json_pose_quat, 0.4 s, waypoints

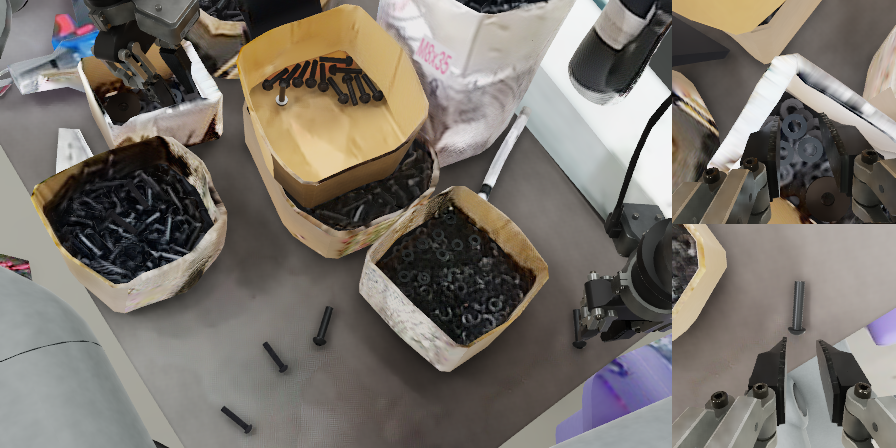R 197 -220 41, 1 1 -100, -38 -93 -2, 22. L 555 65 63, -30 -28 -91, -68 73 0, 25. Camera 68 187 860, 35 -24 -90, -38 -92 10
{"right": {"position": [0.197, -0.220, 0.041], "rotation": [0.008, -0.981, 0.192, -0.002], "gripper": 0.022}, "left": {"position": [0.555, 0.065, 0.063], "rotation": [0.193, 0.359, -0.910, 0.076], "gripper": 0.025}}

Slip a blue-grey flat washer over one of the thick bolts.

{"right": {"position": [0.197, -0.221, 0.040], "rotation": [0.003, -0.981, 0.193, -0.003]}, "left": {"position": [0.556, 0.063, 0.055], "rotation": [0.193, 0.357, -0.911, 0.077]}}
